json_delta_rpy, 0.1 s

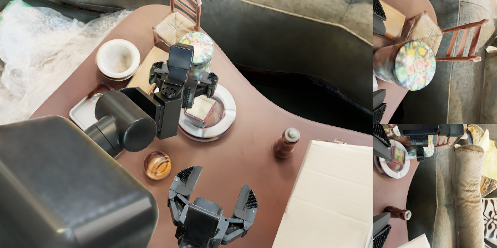R 306 -82 266, 90 10 -43, 11 -99 1, 82. L 541 124 106, 74 20 -64, 26 -97 0, 82. Camera 86 -119 1135, 30 16 -94, 48 -88 0

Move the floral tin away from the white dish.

{"right": {"position": {"x": -8.4, "y": 1.9, "z": -11.2}, "rotation": {"roll": 0.1, "pitch": -0.7, "yaw": -0.2}}, "left": {"position": {"x": 0.2, "y": 0.8, "z": 1.3}, "rotation": {"roll": 0.2, "pitch": 0.0, "yaw": -0.1}}}
